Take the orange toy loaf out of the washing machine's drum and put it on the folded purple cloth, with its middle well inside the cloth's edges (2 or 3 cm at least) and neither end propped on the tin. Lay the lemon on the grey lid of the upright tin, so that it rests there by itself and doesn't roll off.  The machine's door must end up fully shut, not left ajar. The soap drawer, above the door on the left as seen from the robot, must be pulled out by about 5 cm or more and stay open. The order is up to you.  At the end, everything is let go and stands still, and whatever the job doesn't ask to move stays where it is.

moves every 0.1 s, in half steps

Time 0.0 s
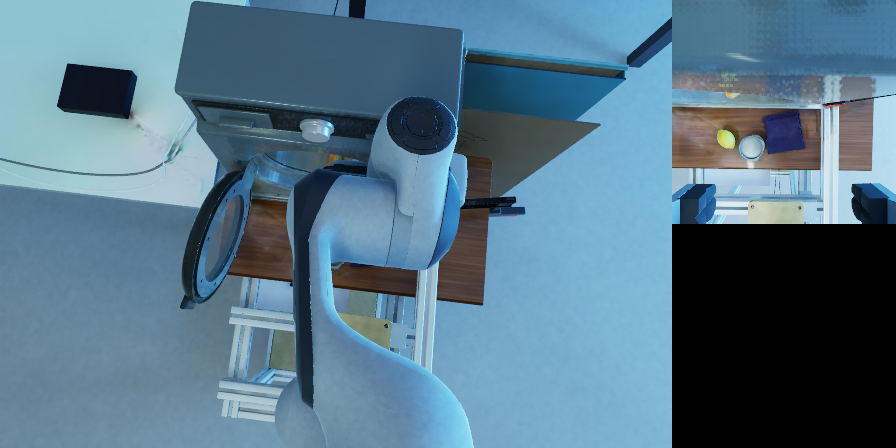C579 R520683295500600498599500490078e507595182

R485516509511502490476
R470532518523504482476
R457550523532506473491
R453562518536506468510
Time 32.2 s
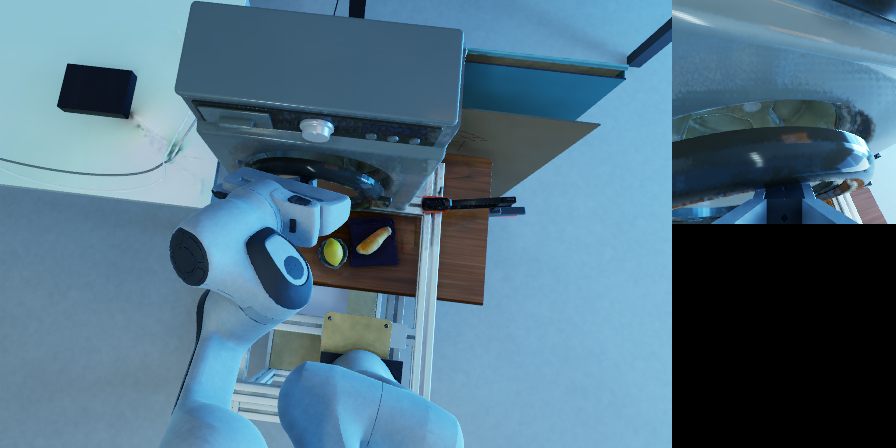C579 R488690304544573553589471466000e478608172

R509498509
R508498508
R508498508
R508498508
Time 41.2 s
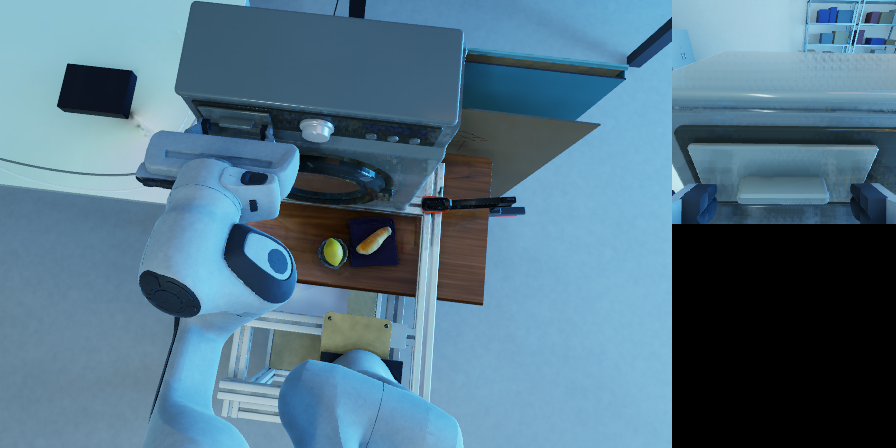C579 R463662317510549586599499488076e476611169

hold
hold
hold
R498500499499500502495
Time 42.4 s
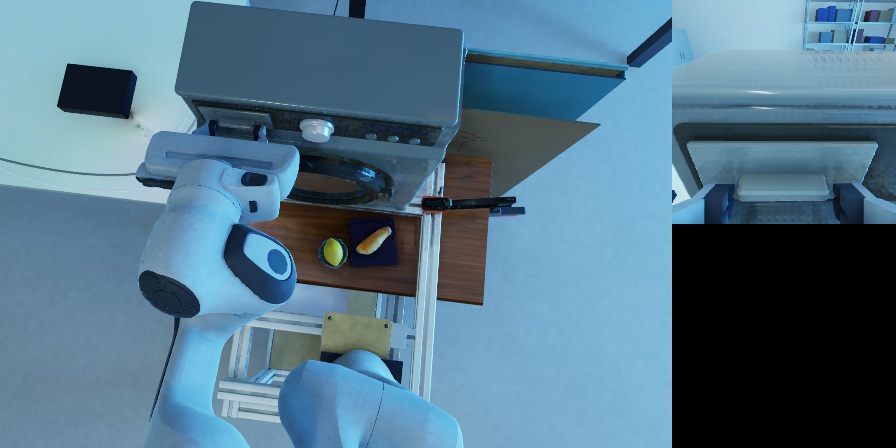C579 R463662317511550586599500488053e476611169

R499498502500500500495
R501498503500500500495
R500500500
hold
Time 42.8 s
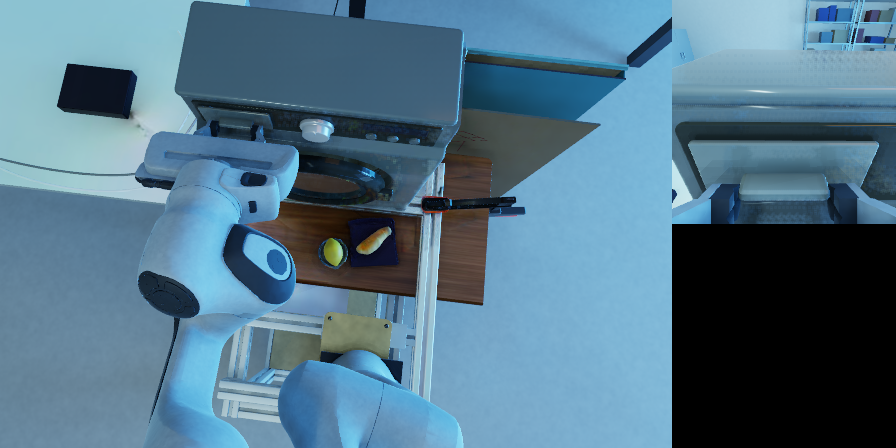C579 R463662317511550586599500488050e476611169

R500500500500500500514
hold
R500500500500500500496
R500500500500500500495
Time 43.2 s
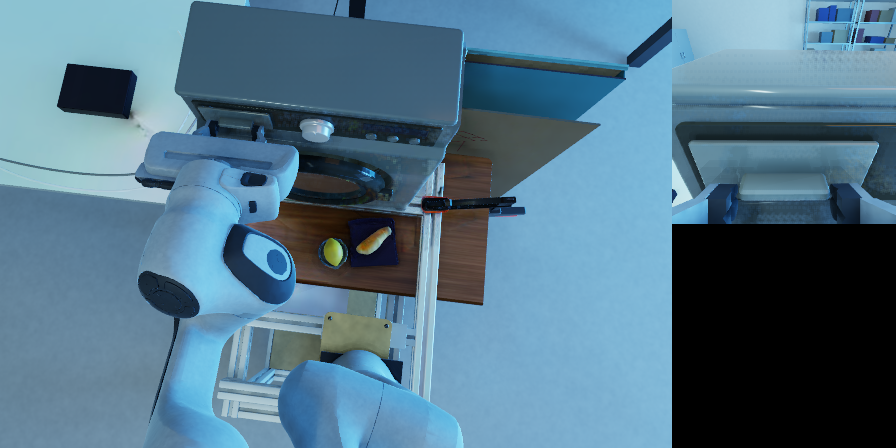C579 R463662317511550586599500488053e476611169

R500500500500500500496
hold
R500500500500500500495
hold
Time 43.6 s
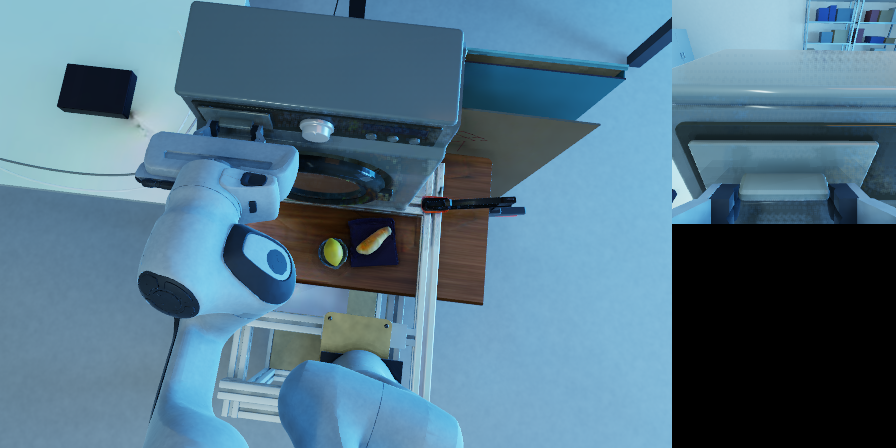C579 R463662317511550586599500488050e476611169

hold
R500500500500500500495
R500500500500500500495
R500500500500500500495
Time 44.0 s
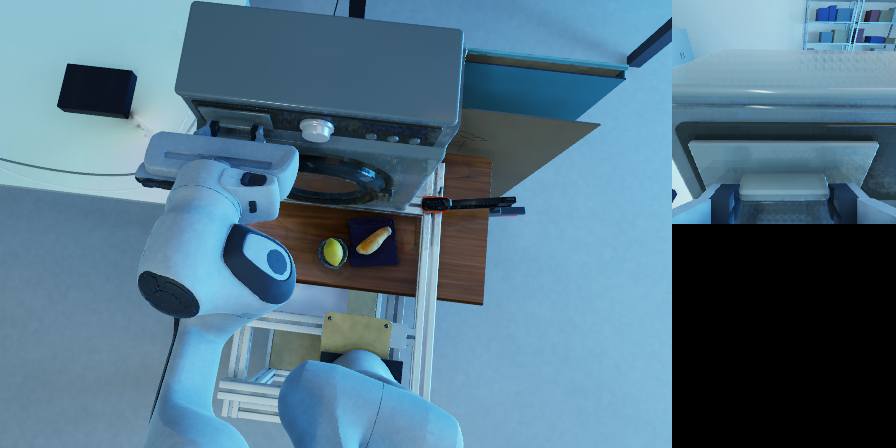C579 R463662317511550586599500488050e476611169

R500500500500500500508
hold
R500500491
R497500481
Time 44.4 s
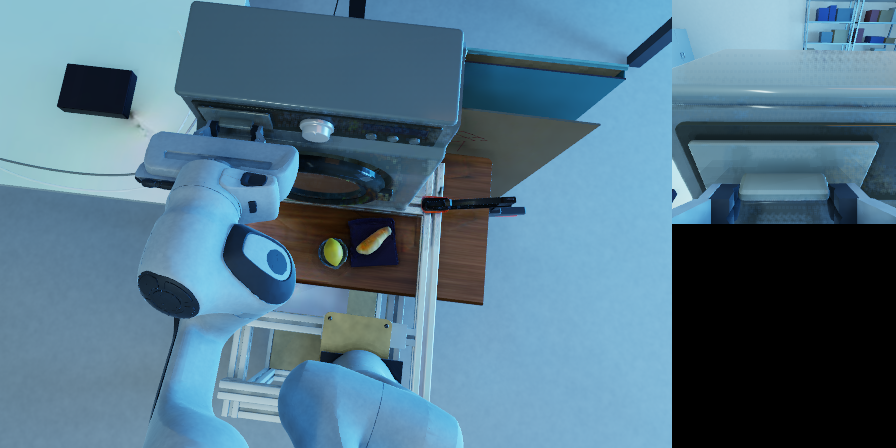C579 R463662317511550586599500488050e477611169

R495500463
R493500447
R492500435
R492500429
